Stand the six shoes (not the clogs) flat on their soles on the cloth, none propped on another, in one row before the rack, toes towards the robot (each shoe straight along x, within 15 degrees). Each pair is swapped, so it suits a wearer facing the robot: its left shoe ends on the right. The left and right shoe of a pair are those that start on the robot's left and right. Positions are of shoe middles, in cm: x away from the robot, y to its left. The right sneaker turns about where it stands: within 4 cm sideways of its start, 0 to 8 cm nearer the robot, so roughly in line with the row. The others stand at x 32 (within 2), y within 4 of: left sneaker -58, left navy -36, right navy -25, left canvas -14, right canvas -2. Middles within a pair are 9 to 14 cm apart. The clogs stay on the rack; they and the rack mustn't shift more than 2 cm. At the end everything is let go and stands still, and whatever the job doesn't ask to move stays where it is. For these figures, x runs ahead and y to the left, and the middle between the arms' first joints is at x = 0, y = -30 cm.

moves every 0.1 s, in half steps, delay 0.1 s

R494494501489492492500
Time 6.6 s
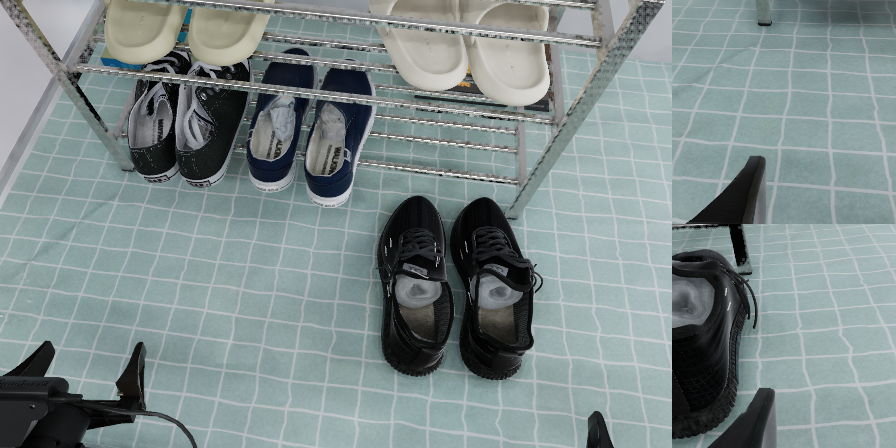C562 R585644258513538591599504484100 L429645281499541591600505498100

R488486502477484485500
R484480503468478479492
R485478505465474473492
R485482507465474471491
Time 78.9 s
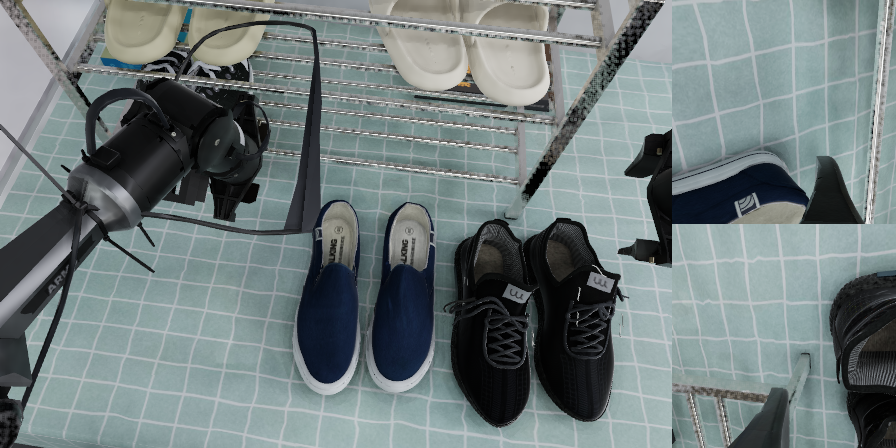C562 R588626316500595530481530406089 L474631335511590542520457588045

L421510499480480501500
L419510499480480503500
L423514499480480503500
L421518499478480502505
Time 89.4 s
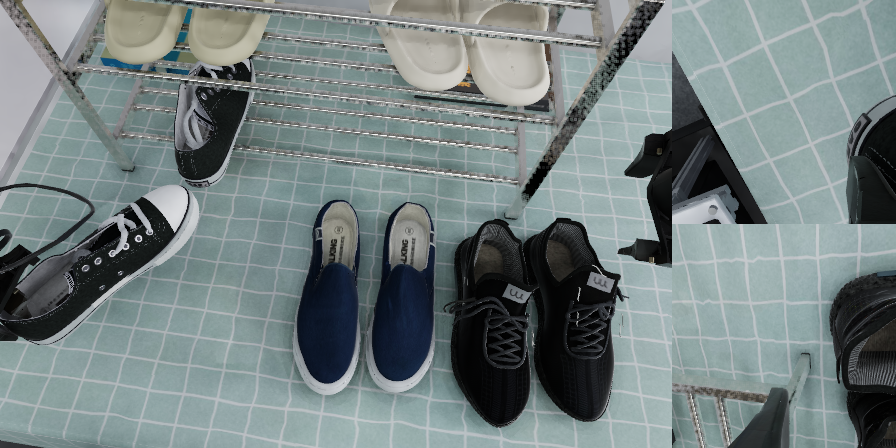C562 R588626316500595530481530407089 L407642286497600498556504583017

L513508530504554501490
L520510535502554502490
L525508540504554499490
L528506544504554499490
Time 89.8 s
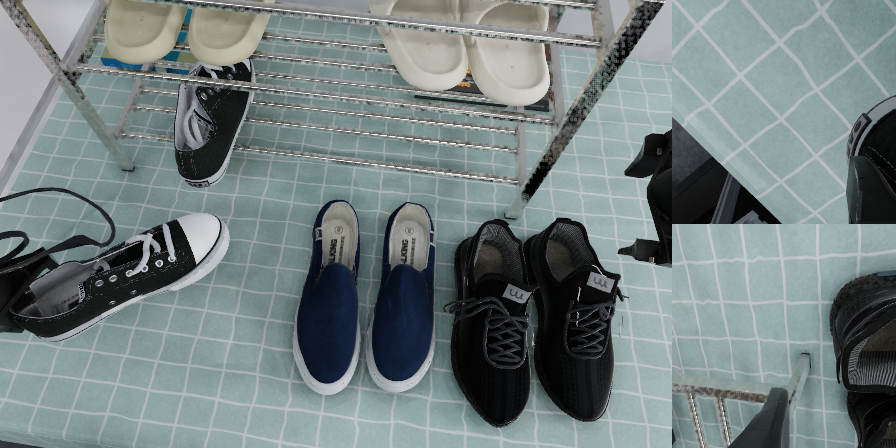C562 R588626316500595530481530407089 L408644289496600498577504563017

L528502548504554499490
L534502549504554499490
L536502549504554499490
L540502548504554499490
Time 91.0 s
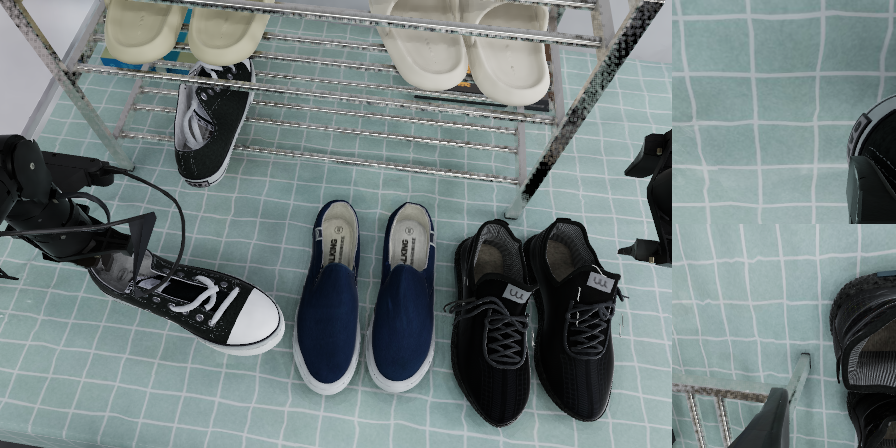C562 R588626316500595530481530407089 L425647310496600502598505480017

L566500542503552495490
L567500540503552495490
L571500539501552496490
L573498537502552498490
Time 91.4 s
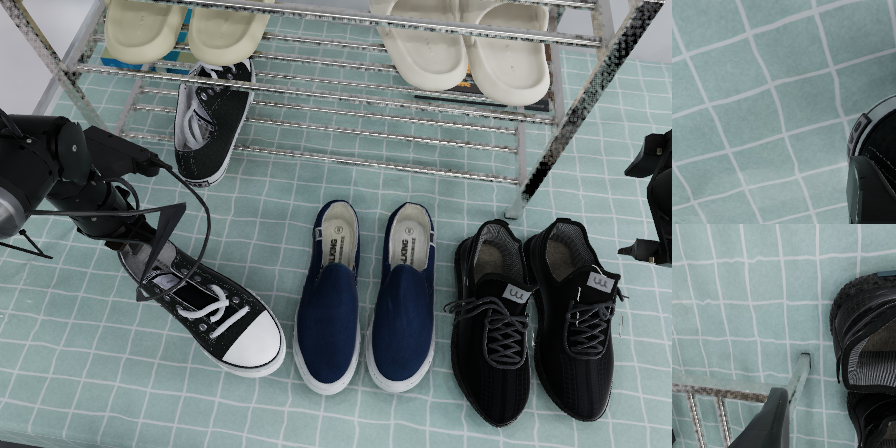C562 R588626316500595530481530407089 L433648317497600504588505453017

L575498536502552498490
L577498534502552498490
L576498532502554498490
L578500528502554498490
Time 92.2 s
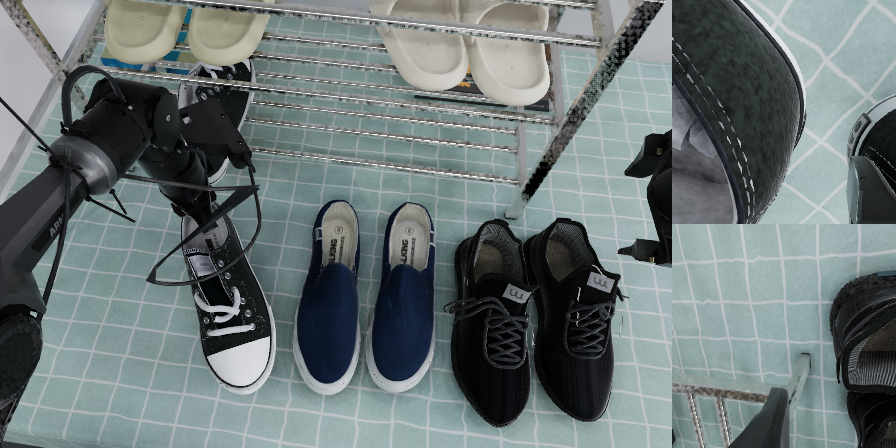C562 R588626316500595530481530407089 L455650332500600510547508412017

L572504517500548498490
L565508516498544500490
L561512512498542500490
L552518510498534498490
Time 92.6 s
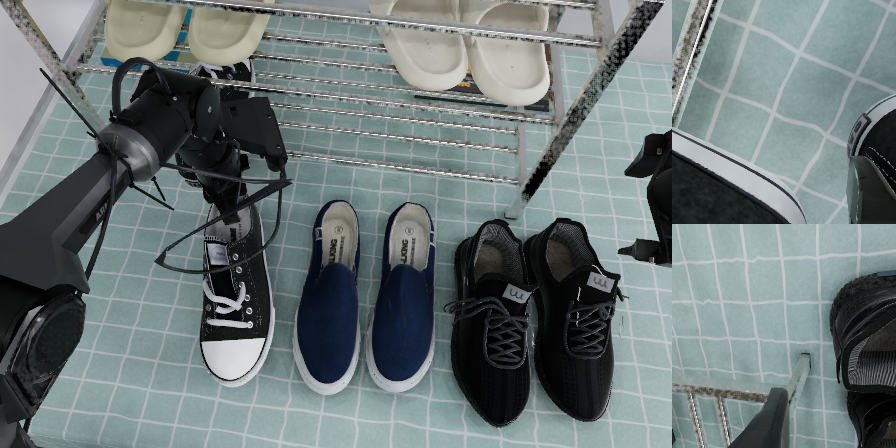C562 R588626316500595530481530407089 L466652337502599511523510403017

L544522507498528498490
L531528503498518498490
L520530501498510498490
L514518498499506496490
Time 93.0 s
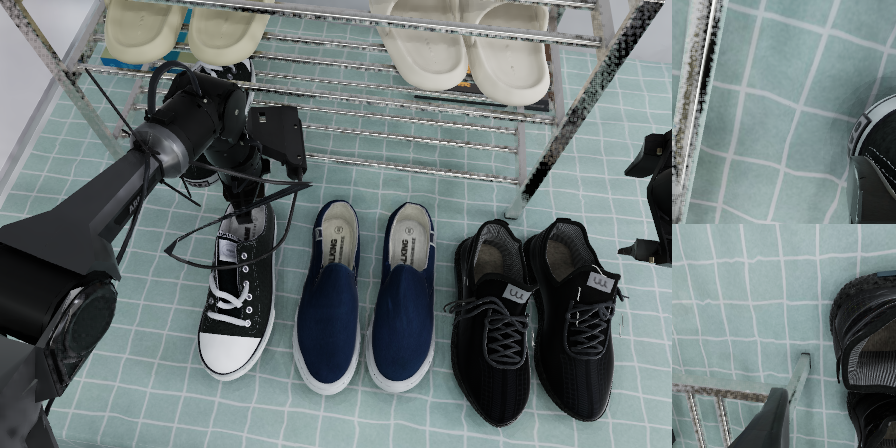C562 R588626316500595530481530407089 L471657339503599510510510401017

L509518494
L509520490
L507522491
L506520489
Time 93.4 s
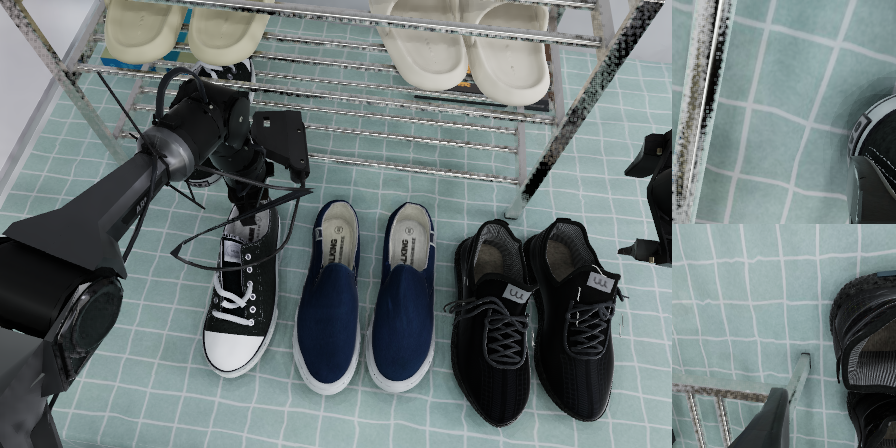C562 R588626316500595530481530407089 L472660341504599512509511401017

L504518487
L504522487
L504524485494500499490
L501524484492500499490
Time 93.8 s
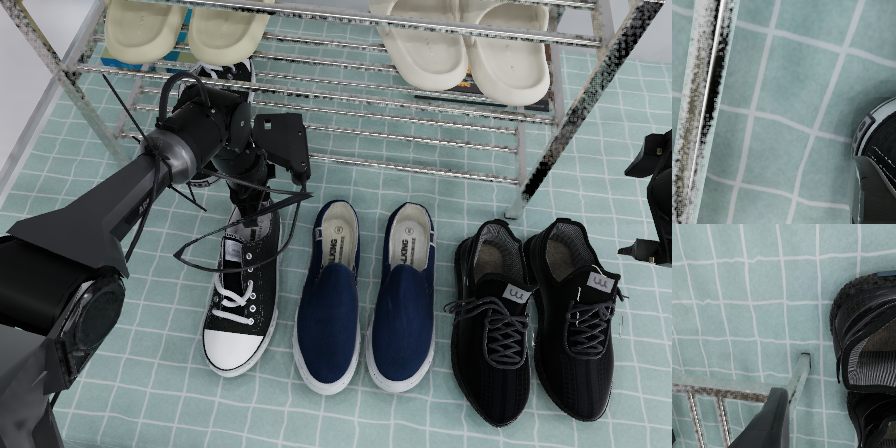C562 R588626316500595530481530407089 L472661341504599513509512401015

L501522484492502499531
L501520482492502501532
L501518482492502501524
L501516482492502501505
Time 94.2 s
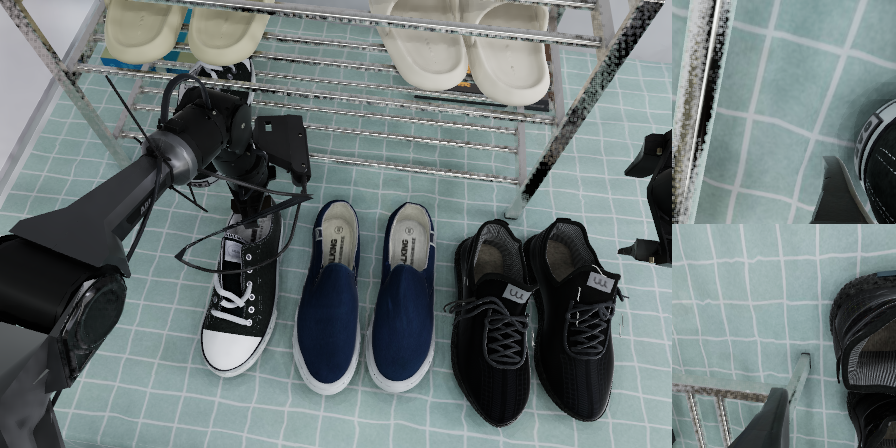C562 R588626316500595530481530407089 L472662341504599512509512401042

L501514482492502501500
L501514484492502501500
L501514484494502499500
L502514486494502499500
L502512486494502501500
L501512484494502501500
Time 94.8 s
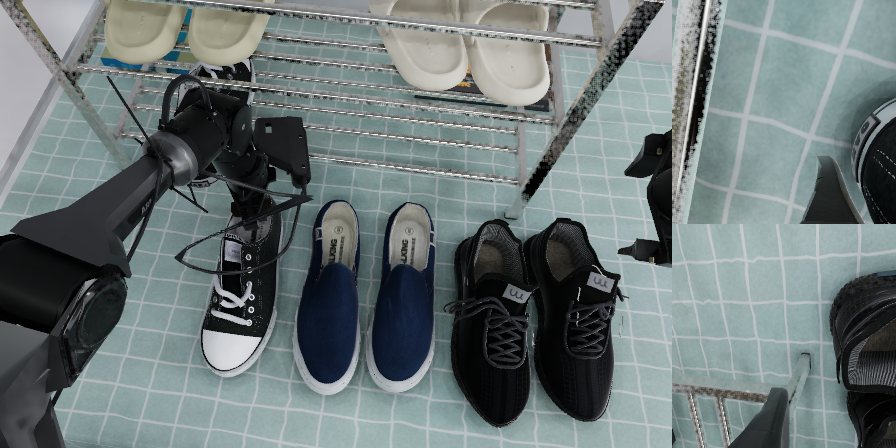C562 R588626316500595530481530407089 L472663341504599512509511401045

L501512484494500501500
L502512486494502501500
L502512486494502501500
L502510486494502501500
L502510486494502501500
L502510486494502501500
L502512486494502501500
L502510486
L502510488
L502510488
L502510488
L502510488
L502510488
L502508489
L503506493
L501504496
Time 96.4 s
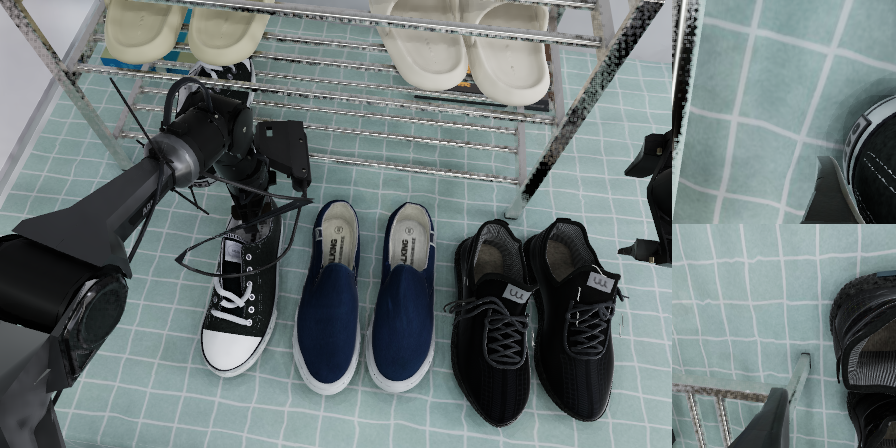C562 R588626316500595530481530407089 L472664340504599510509510401045

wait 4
L500478498
L499456496
L496420490
L498388490
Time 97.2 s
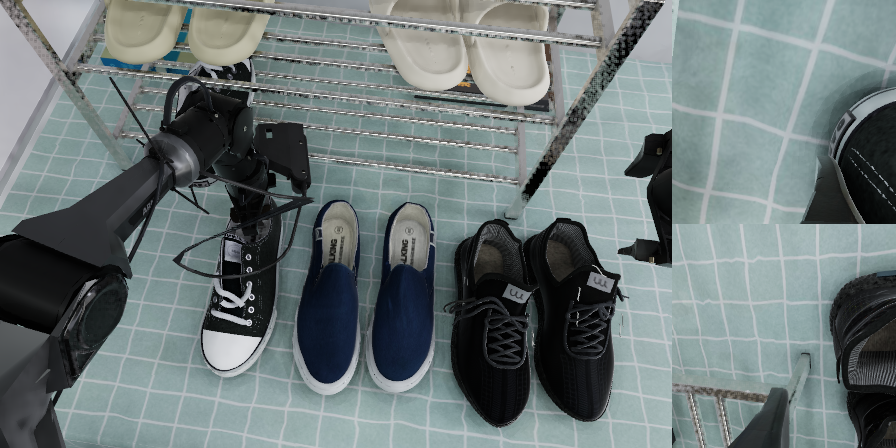C562 R588626316500595530481530407090 L472662338503600507509507401045

L489380494512504498500
L477388496518506497500
L460404503522512500500
L445412511525514504500
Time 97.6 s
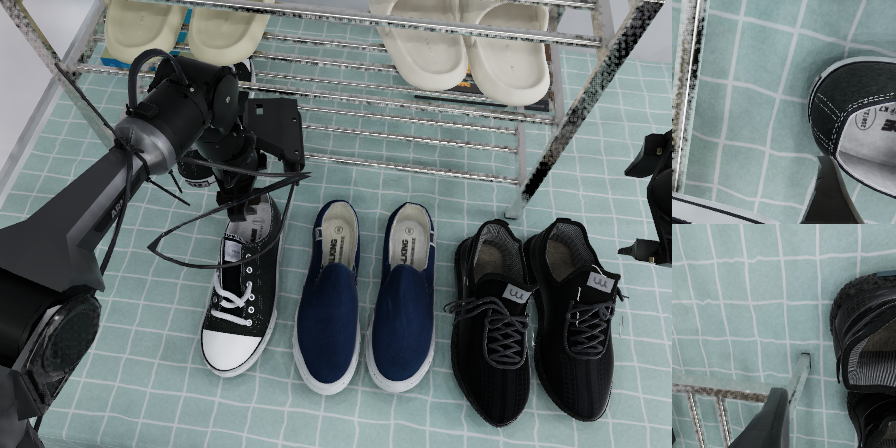C562 R588626316500595530481530407089 L471646335504599511506510401045

L426424518524516508500
L415432524522518513500
L425448523518514511500
L442460518514510510500
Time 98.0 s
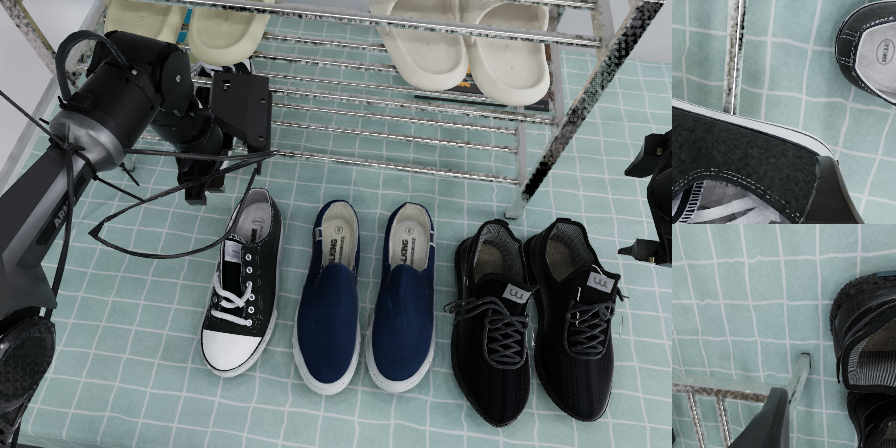C562 R588626316500595530481530407090 L461635338504598521496521402045

L456466515511508508500
L466470514511506506500
L470470515511504504500
L472470515511502504500
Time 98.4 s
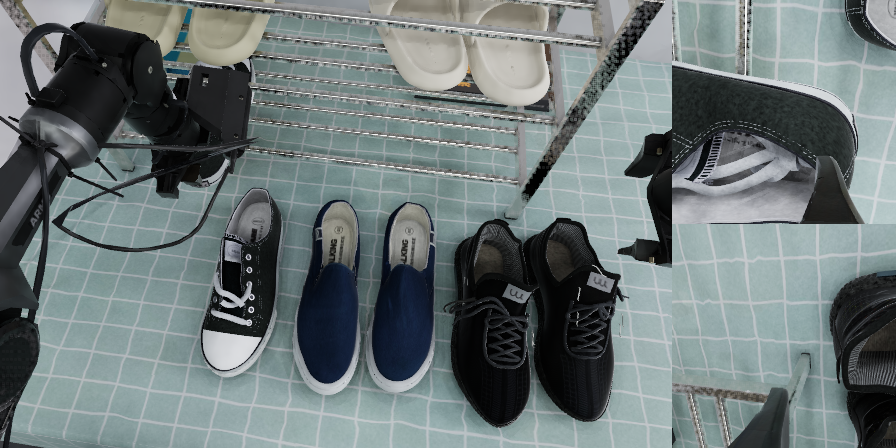C562 R588626316500595530481530407089 L455633339502597523490523403045

L472470515511502504500
L474468514511502504500
L476468514511502504500
L480472513511500502500
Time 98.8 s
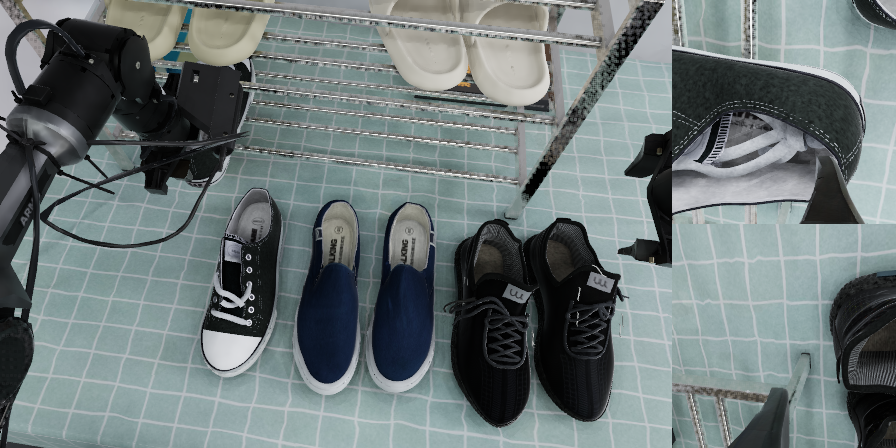C562 R588626316500595530481530407090 L453632340501597525487525404045

L484476511509500503500
L487478508508498501500
L489478508508498501500
L489478508508498501500
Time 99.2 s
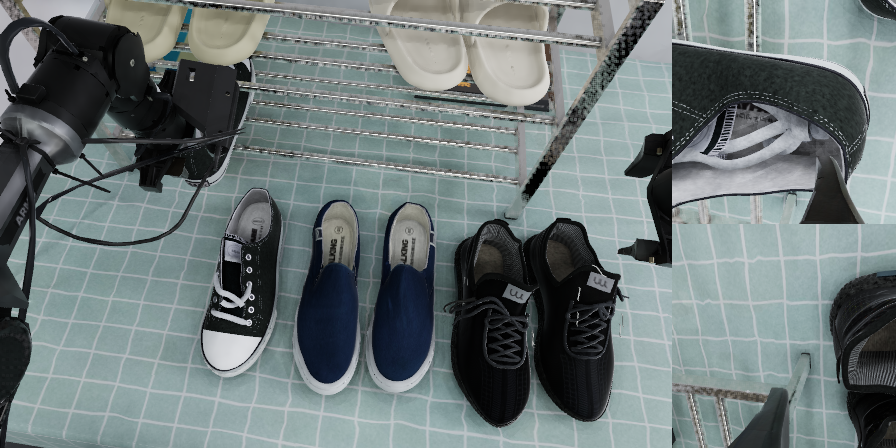C562 R588626316500595530481530407090 L452631340501597525486525404045

L489480510506498501500
L489480510506498501500
L491480508506498501500
L491484508506498501500
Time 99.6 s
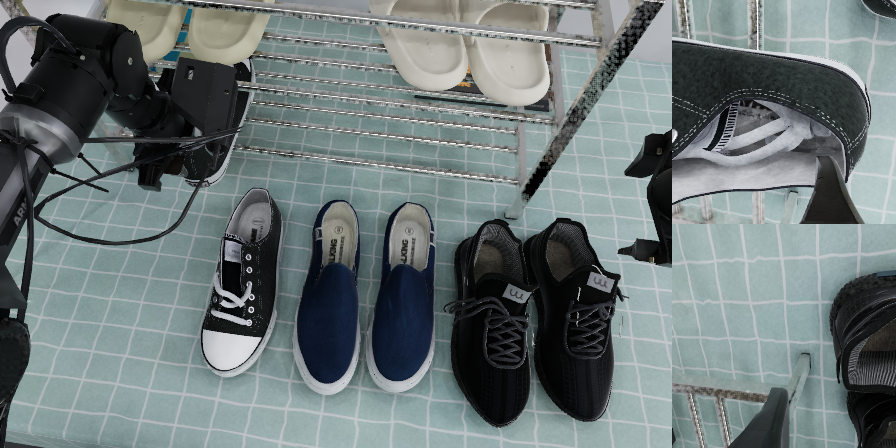C562 R588626316500595530481530407090 L452630341501597526486526404045

L491484508506498501500
L491484508506498501500
L491484508506498501500
L491484508506498501500
L491484508506498501500
L493486507
L497490505
L499494504
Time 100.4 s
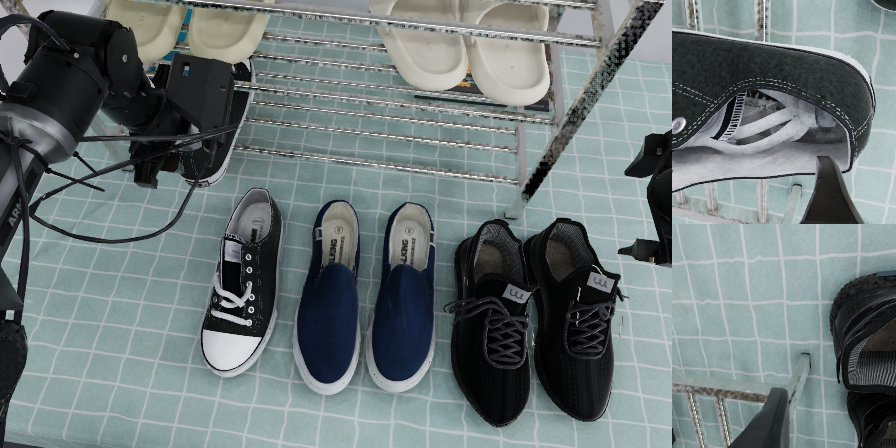C562 R588626316500595530481530407090 L451629341500596528487527405045

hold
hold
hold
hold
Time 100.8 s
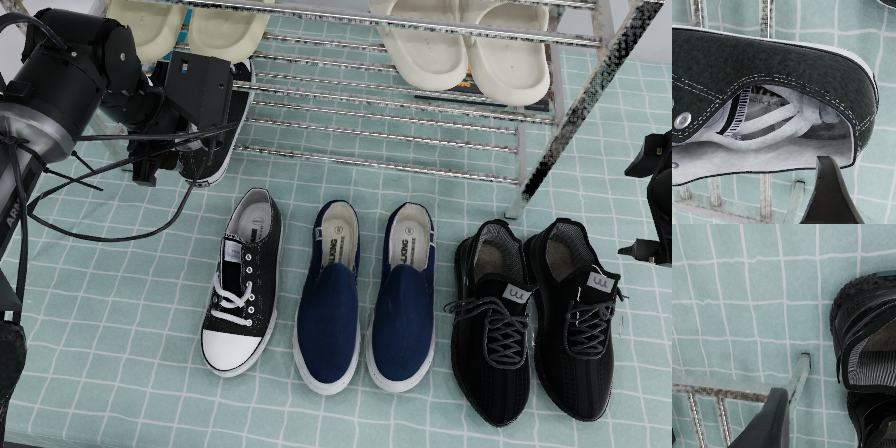C562 R588626316500595530481530407090 L450628341500596528487528405045

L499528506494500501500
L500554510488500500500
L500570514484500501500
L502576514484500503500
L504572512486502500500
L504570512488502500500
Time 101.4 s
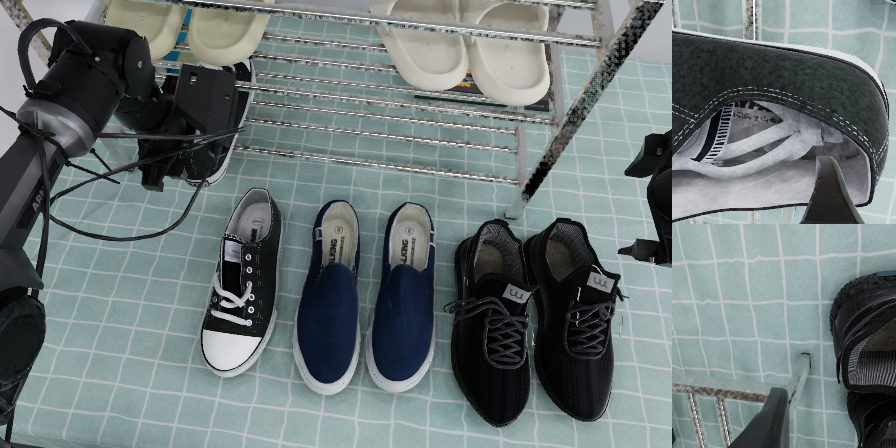C562 R588626316500595530481530407090 L450637343498598522487522403045

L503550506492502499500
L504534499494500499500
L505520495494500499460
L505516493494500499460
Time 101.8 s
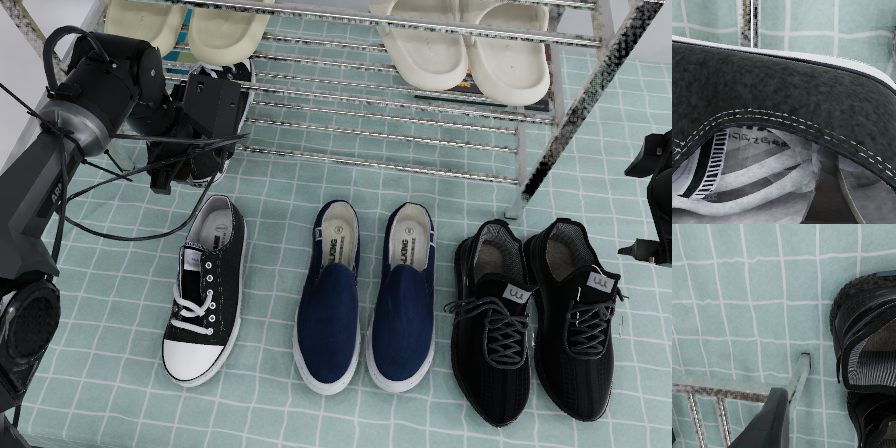C562 R588626316500595530481530407090 L450643345498598520487520403038

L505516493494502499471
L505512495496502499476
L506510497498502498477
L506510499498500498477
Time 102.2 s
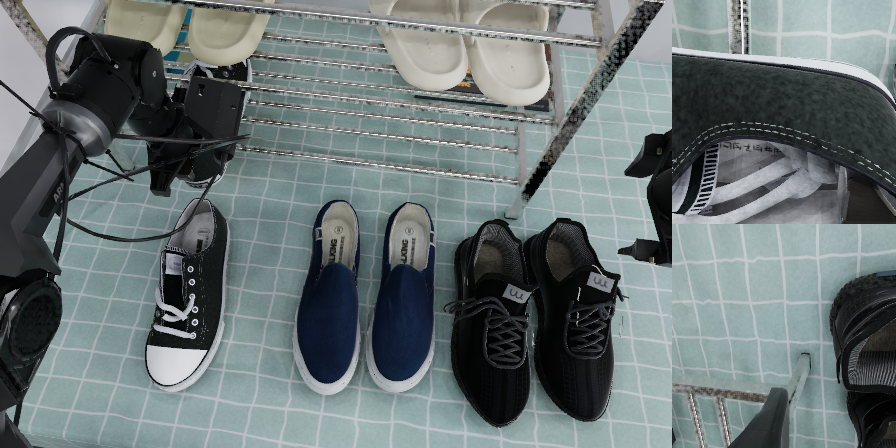C562 R588626316500595530481530407090 L449644345498598518487518402024

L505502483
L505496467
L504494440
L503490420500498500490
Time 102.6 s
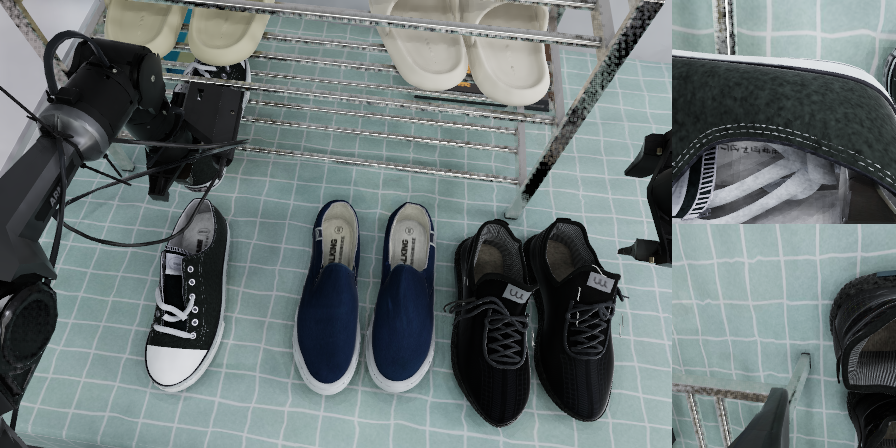C562 R588626316500595530481530407090 L449644341497599517487516402023

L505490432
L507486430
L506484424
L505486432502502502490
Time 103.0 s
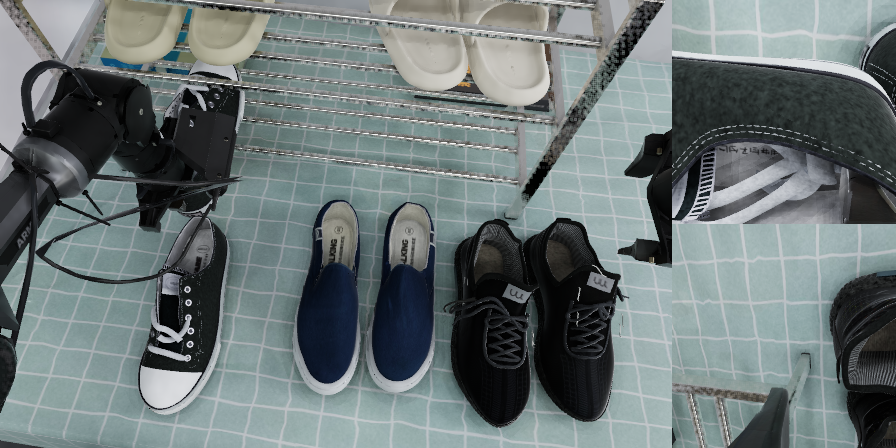C562 R588626316500595530481530407090 L448643330497599517488516402023

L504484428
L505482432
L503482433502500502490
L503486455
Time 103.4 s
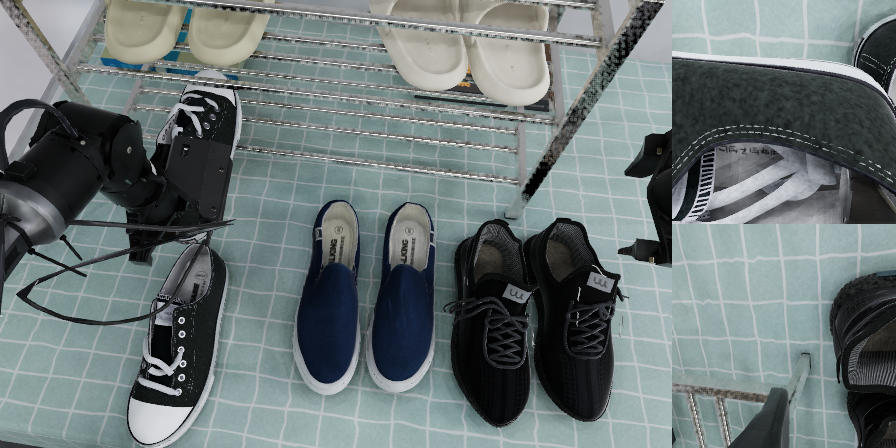C562 R588626316500595530481530407090 L449641319497598517487517402023

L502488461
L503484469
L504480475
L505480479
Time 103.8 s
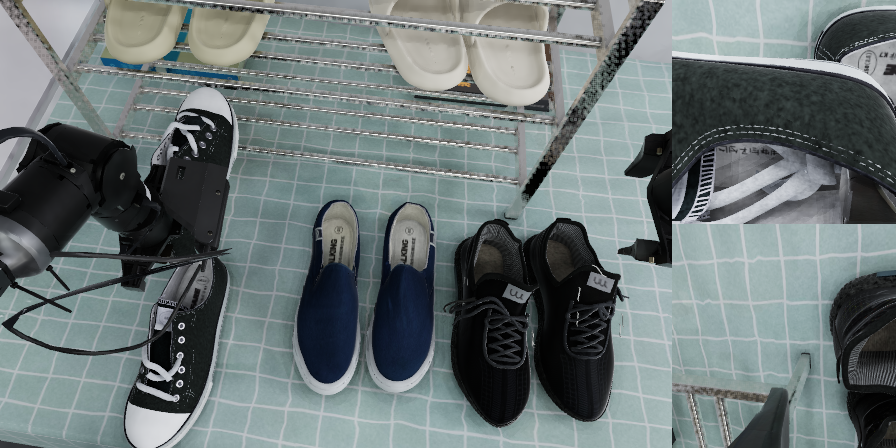C562 R588626316500595530481530407090 L448640311495599515487514402023

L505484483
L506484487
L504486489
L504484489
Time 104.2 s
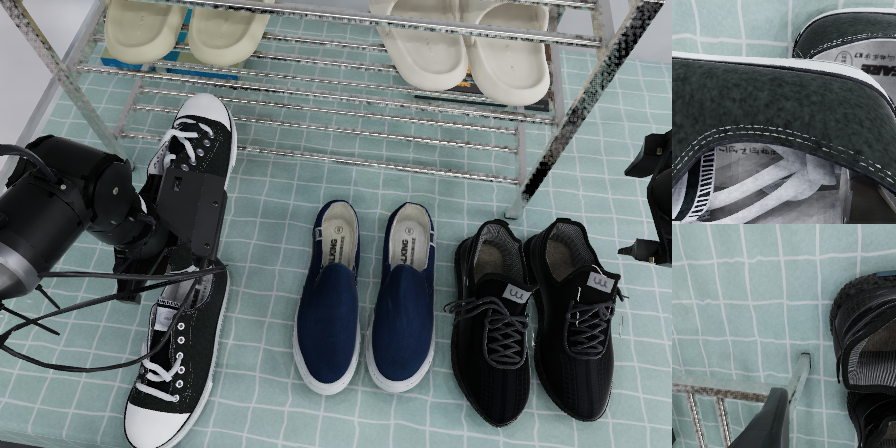C562 R588626316500595530481530407090 L448639307495599515487514402023

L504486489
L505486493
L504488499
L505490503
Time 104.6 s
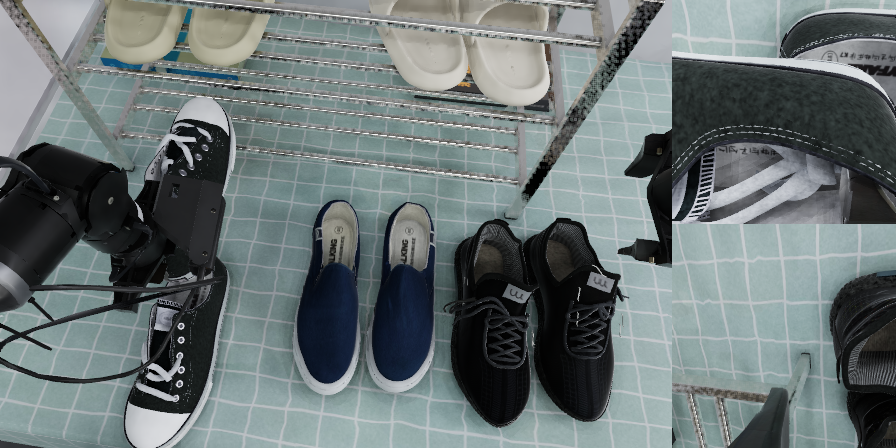C562 R588626316500595530481530407090 L448638305495599515487514402023

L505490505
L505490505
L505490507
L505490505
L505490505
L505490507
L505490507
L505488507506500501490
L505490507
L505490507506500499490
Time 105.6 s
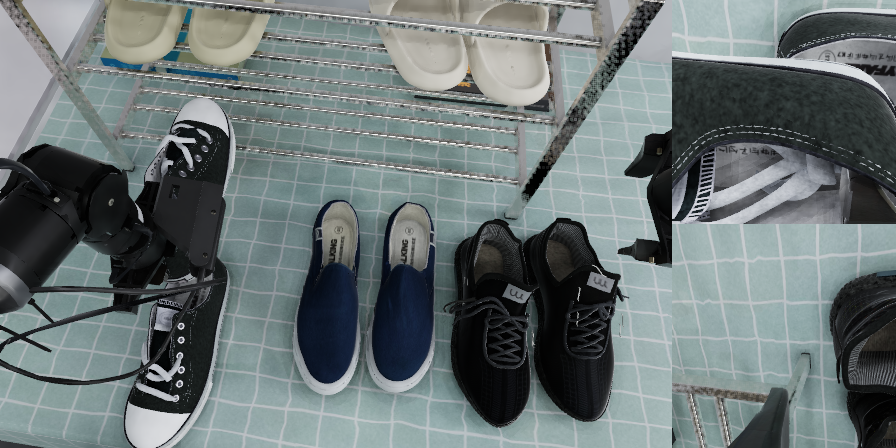C562 R588626316500595530481530407090 L448638304495599515487514402023

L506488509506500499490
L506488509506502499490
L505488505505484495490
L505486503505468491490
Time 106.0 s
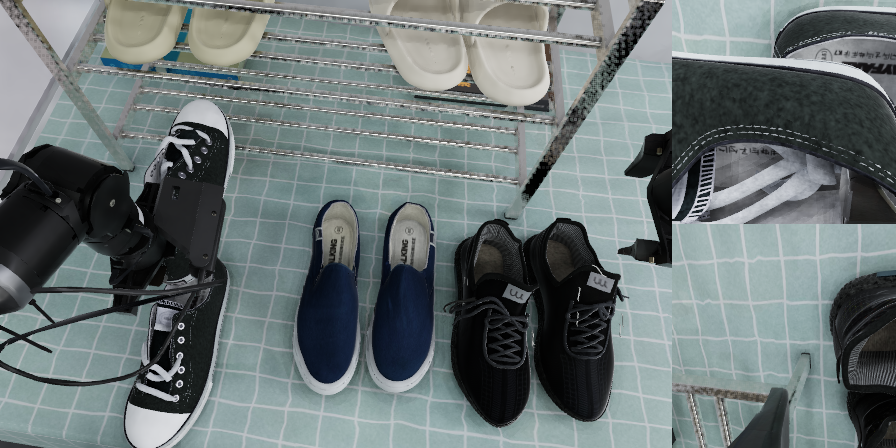C562 R588626316500595530481530407090 L448638304494599514488513402023

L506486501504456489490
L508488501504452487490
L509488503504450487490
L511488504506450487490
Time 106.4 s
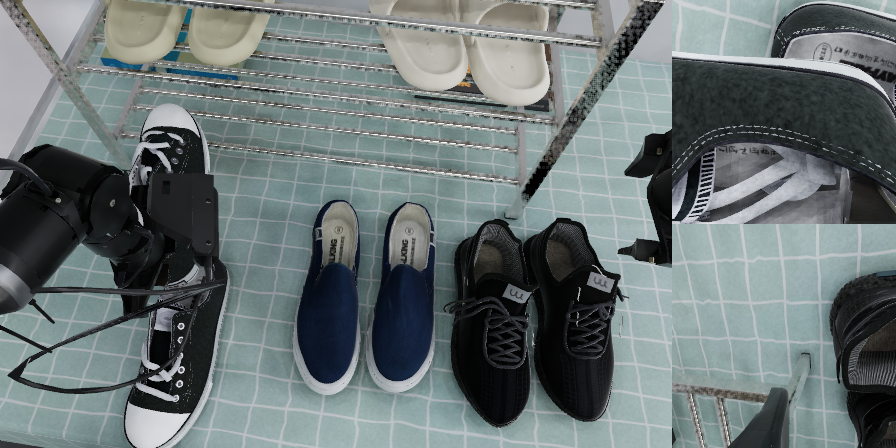C562 R588626316500595530481530407090 L448638303494599512511512401023

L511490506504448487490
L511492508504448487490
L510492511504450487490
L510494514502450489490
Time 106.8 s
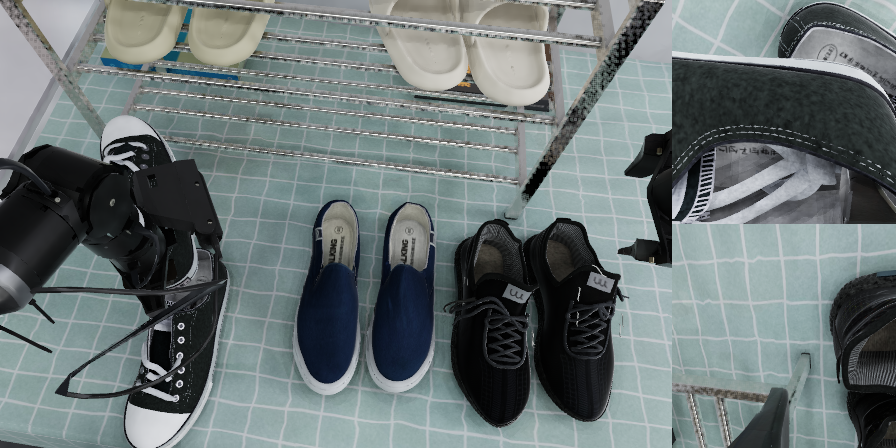C562 R588626316500595530481530407090 L448638302495599510539511408023

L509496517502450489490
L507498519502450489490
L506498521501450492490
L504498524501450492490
